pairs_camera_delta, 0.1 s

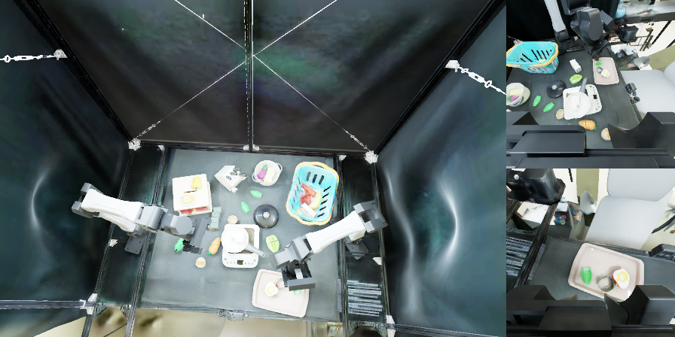R 160 426 1222, 7 86 51, -99 11 -5, 53. L -177 267 1147, 72 43 54, -26 89 -37, 73. Camera 1385, -1 -40 -92

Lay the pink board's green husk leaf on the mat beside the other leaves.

R: position x=+8 y=+4 z=+19 rotation rx=+0.6 ry=-1.8 rz=-6.7 grip=+1
